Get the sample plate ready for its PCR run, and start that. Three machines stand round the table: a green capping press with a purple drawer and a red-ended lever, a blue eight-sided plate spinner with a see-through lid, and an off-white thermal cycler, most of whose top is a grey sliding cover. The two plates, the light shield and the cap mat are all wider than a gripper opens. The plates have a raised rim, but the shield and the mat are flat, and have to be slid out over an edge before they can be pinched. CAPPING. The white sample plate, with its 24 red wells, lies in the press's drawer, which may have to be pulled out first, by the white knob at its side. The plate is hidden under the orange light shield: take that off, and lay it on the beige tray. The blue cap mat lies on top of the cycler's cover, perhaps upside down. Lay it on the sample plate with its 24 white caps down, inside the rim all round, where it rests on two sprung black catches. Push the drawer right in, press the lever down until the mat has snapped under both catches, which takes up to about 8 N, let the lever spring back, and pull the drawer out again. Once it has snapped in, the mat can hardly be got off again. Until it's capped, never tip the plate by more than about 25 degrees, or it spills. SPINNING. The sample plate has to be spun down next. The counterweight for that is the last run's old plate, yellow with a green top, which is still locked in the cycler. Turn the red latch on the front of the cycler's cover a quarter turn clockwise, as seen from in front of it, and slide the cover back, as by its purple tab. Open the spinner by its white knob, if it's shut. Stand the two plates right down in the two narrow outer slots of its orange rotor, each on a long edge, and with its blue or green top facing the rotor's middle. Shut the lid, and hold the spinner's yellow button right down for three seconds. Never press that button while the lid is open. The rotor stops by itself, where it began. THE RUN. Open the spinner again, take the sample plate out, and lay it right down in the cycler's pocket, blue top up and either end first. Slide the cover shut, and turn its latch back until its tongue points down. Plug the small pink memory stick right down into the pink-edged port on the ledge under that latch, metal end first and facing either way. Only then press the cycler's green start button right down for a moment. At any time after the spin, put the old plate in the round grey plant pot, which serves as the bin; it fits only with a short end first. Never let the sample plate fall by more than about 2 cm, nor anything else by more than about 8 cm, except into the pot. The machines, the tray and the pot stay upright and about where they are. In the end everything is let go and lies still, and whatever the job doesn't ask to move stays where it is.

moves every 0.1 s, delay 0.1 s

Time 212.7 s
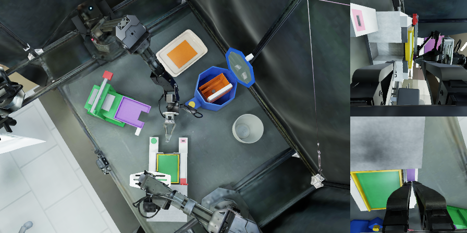C581 R482793234499600501400499503000 L498794270498510401501599510039

hold
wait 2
R501487504 L499500494
R500475510 L499501488
R502463514503501497540 L499502483
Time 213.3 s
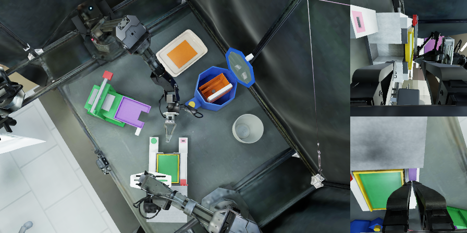C581 R483791234500600500400500503000 L499795270499510400502599510039

R504459517505502494540 L496502480
R509464520509502488529 L494503479
R512469522511502484509 L494503480
R513474523513502482500 L495502480
